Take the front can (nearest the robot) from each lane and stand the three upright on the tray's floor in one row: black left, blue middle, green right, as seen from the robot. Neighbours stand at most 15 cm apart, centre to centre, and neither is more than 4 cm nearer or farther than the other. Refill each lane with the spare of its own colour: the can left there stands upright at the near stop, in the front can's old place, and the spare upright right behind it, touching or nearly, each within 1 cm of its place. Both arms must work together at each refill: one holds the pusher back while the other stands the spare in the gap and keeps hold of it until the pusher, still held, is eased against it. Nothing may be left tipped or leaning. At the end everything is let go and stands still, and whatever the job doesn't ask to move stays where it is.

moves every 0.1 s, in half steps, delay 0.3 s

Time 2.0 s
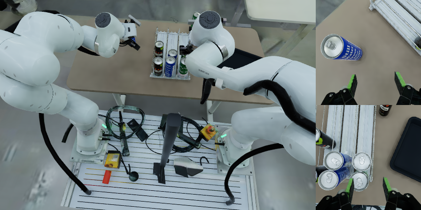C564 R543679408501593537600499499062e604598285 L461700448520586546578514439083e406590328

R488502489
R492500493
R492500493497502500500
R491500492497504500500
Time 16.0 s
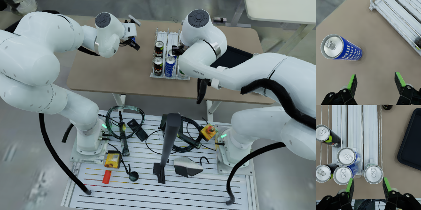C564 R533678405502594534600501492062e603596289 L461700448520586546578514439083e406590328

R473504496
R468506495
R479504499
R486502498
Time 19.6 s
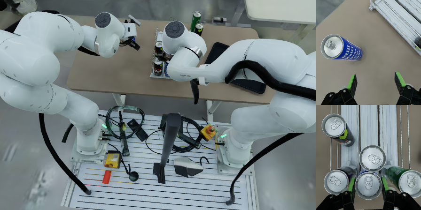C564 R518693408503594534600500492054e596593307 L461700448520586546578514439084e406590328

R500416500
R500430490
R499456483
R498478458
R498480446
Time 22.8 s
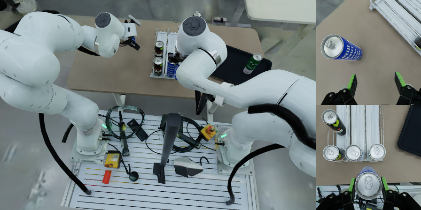C564 R531672389503594534600500492054e608601278 L461700448520586546578514439084e406590328

R570502501
R569504506
R570504511
R571506515
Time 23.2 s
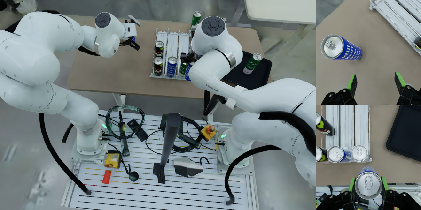C564 R545672389503594534600500492054e614605271 L461700448520586546578514439084e406590328

R568508518
R567508523
R565510527
R565510530
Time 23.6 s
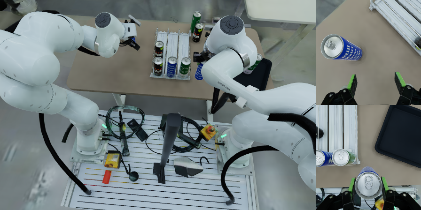C564 R559673392503594534600500492054e618608266 L461700448520586546578514439084e406590328

R563512531
R565510533
R563512531
R562512533
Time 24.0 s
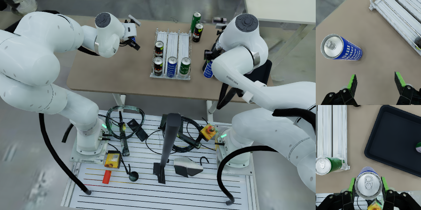C564 R572675397503594534600500492054e618610265 L461700448520586546578514439084e406590328

R561514536
R561512536
R563512534
R562512533
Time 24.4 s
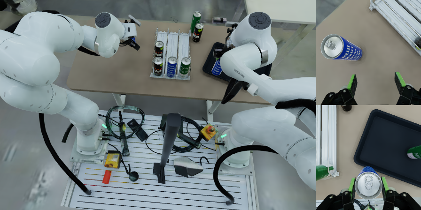C564 R585677403503594534600500492054e617608266 L461700448520586546578514439084e406590328

R563512534
R561514536
R561512536
R559512532
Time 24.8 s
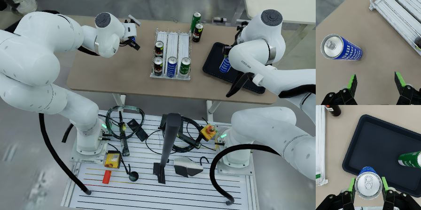C564 R598680409502594534600500492054e615605270 L461700448520586546578514439084e406590328

R550522527
R537530521
R529534518
R520530512
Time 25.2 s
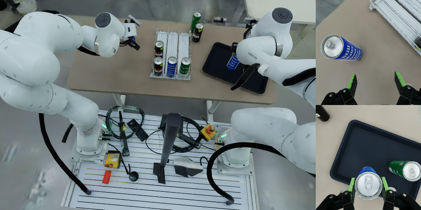C564 R610683416502594534600500492054e614601276 L461700448520586546578514439084e406590328

R511526507
R507522505
R507518505
R507516505
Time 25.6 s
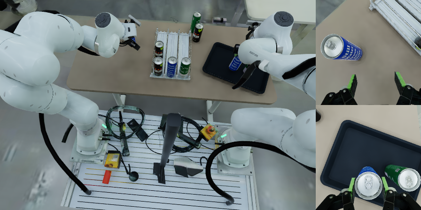C564 R615689418502594534600500492054e614599282 L461700448520586546578514439084e406590328

R504516502
R501516502
R501514502
R501512502
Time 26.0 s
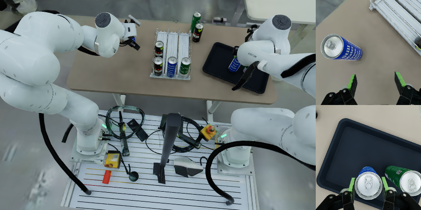C564 R616692419502594534600500492054e614598284 L461700448520586546578514439084e406590328

R502506503
hold
hold
hold
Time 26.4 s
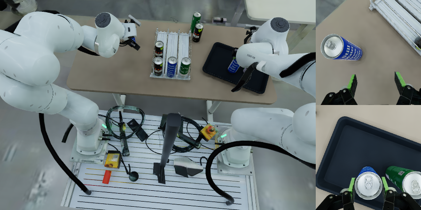C564 R616695419502594534600500492054e614597285 L461700448520586546578514439084e406590328

R503502500499500498514
R503502500500500500509
R502500499500500500508
hold
R498486494
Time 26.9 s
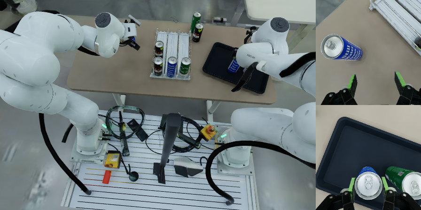C564 R616695419503594534600500492057e614597285 L461700448520586546578514439084e406590328

R497470490
R496450482
R494444479
R485450484
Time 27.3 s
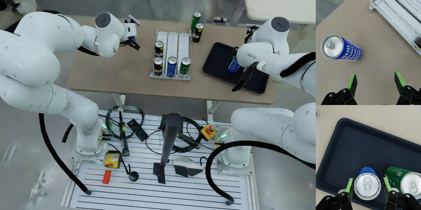C564 R616694420503594535600500492062e614597285 L461700448520586546578514439084e406590328

R476458489
R450464491
R431460491
R422476488
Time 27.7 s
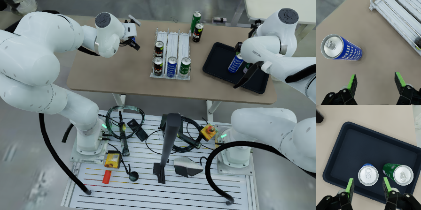C564 R616683417503594535600500492062e614601277 L461700448520586546578514439084e406590328

R427492489
R433504489
R430504492
R428504493
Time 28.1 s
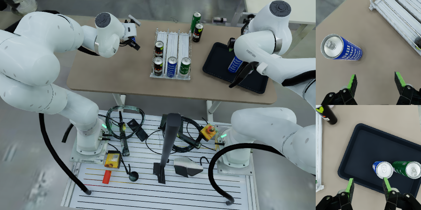C564 R602676415503594535600500492062e614602275 L461700448520586546578514439084e406590328

R430504492
R430504492
R429504490
R431504491
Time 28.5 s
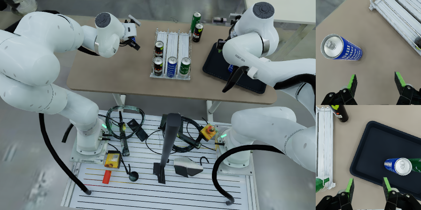C564 R587676414503594535600500492062e613602276 L461700448520586546578514439084e406590328

R430504492
R430504492
R430504492
R433504492
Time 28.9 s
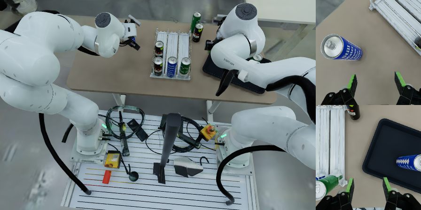C564 R573676413503594535600500492062e612600279 L461700448520586546578514439084e406590328

R431504491
R431506491
R430504492
R431504494
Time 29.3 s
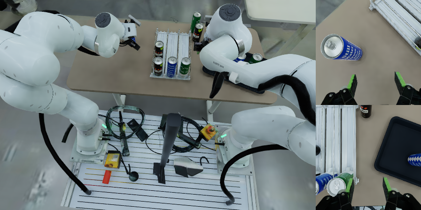C564 R559677411503594535600500492062e610598283 L461700448520586546578514439084e406590328

R433504492
R435504493
R433502492
R431502494
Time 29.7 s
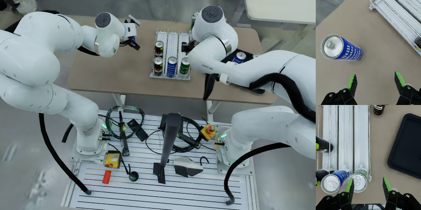C564 R544677410502594534600501492062e606596288 L461700448520586546578514439084e406590328

R434504494
R434506494
R433506492
R434508494
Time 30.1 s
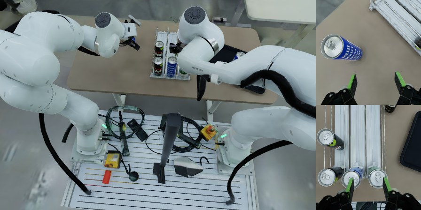C564 R530678408502594534600501492062e603594295 L461700448520586546578514439084e406590328

R435512495
R439514494
R462510497
R472508497
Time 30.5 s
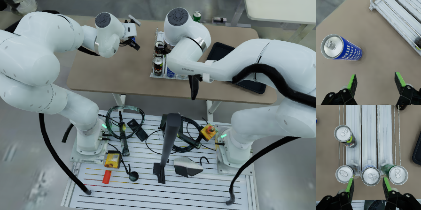C564 R516679407502594534600501492062e599593303 L461700448520586546578514439084e406590328

R473512496
R469514494
R478510497
R483508498
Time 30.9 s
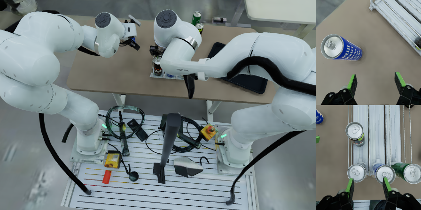C564 R508681406502594534600501492062e597593310 L461700448520586546578514439084e406590328

R485508497
R492506499
R492504499
R490504497
